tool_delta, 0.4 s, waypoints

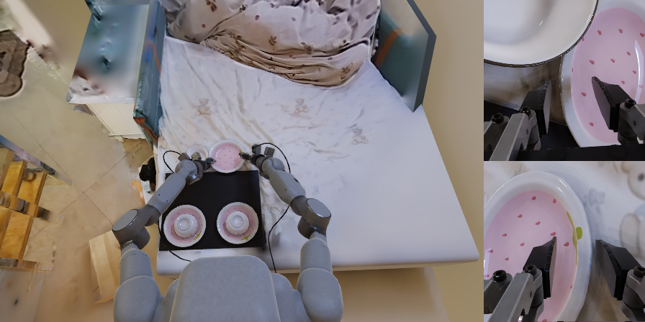R 23 1335 667, -45 71 53, 85 52 2, 38. L -141 1336 613, 32 82 47, 70 -54 47, 37. Camera 1367, 1 90 43, 100 -1 0

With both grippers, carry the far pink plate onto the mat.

R502503502498501500462 L500498503500500500463
